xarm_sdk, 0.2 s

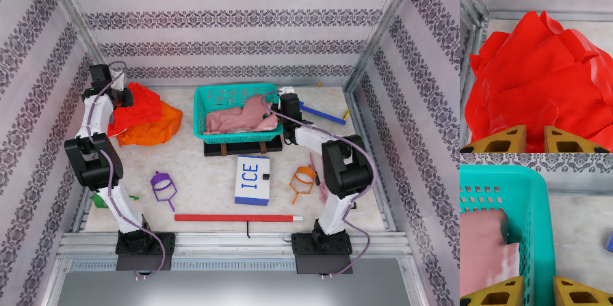R 508 -188 146, 87 6 -50, 5 -100 -3, 16. L 512 415 197, 66 6 -75, 7 -100 -2, 10. Camera -164 -4 945, 50 2 -87, 0 -100 -2
right.set_servo_cartesian([508.2, -188.0, 145.9, -176.9, -60.1, 0.3])
right.set_gripper_position(146)
left.set_servo_cartesian([512.3, 415.0, 196.8, -178.5, -41.3, 2.9])
left.set_gripper_position(89)

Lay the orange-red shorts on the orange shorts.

right.set_servo_cartesian([508.2, -187.9, 145.8, -176.8, -60.2, 0.3])
right.set_gripper_position(5)
left.set_servo_cartesian([509.4, 411.3, 162.6, -179.9, -39.9, 2.8])
left.set_gripper_position(0)
